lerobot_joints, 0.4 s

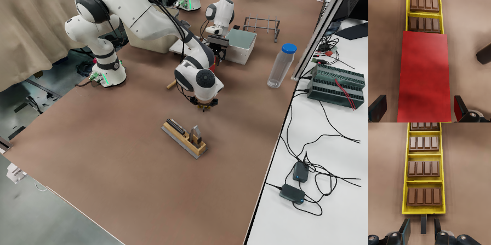R joints -26 38 22 -104 11 128 -125, 597 -501 50, -15 40 -90, 93 36 0, 35. L joints -46 62 -11 -66 -16 146 33, 485 -170 49, -2 -45 -89, -93 -31 18, 89. Camera 862 -1147 851, -31 50 -81, 88 48 -3
{"right_j1.pos": -25.6, "right_j2.pos": 38.0, "right_j3.pos": 21.9, "right_j4.pos": -104.2, "right_j5.pos": 11.3, "right_j6.pos": 128.0, "right_j7.pos": -125.2, "right_grip.pos": 40, "left_j1.pos": -45.6, "left_j2.pos": 62.1, "left_j3.pos": -10.5, "left_j4.pos": -65.5, "left_j5.pos": -16.4, "left_j6.pos": 146.3, "left_j7.pos": 32.7, "left_grip.pos": 100}

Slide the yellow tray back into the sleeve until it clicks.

{"right_j1.pos": -24.9, "right_j2.pos": 41.2, "right_j3.pos": 21.1, "right_j4.pos": -102.9, "right_j5.pos": 10.4, "right_j6.pos": 129.9, "right_j7.pos": -125.3, "right_grip.pos": 40, "left_j1.pos": -46.4, "left_j2.pos": 63.6, "left_j3.pos": -10.3, "left_j4.pos": -65.5, "left_j5.pos": -16.5, "left_j6.pos": 148.2, "left_j7.pos": 32.2, "left_grip.pos": 100}
